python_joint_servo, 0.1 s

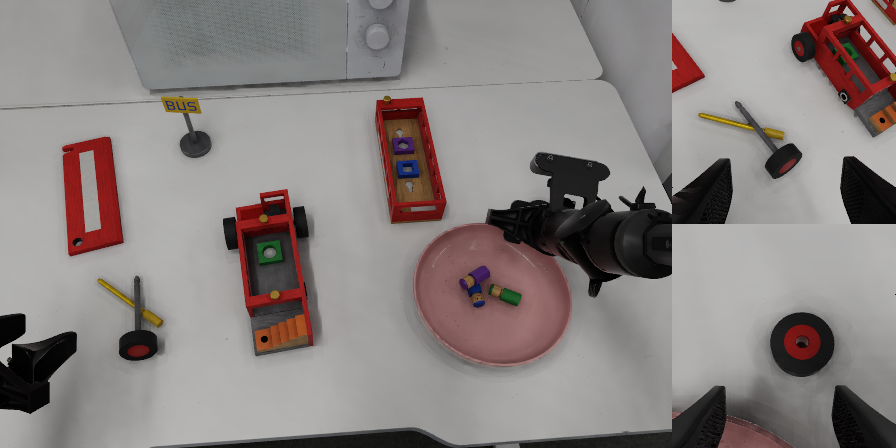R joints -5 102 -40 48 -8 -37, 383 -362 51, 57 -15 -81, -29 -96 -4, 58. L joints 3 48 -18 -53 36 65, 216 224 178, 63 -40 -67, -42 -90 15, 59. Camera 0 -54 693, 53 -4 -85, -7 -100 0
right.servo_j([-0.094, 1.778, -0.699, 0.845, -0.138, -0.642])
right.gripper.move(0.058)
left.servo_j([0.056, 0.844, -0.320, -0.934, 0.626, 1.128])
left.gripper.move(0.059)

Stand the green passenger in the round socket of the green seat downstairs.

right.servo_j([-0.170, 1.695, -0.733, 0.677, 0.075, -0.684])
right.gripper.move(0.032)
left.gripper.move(0.060)
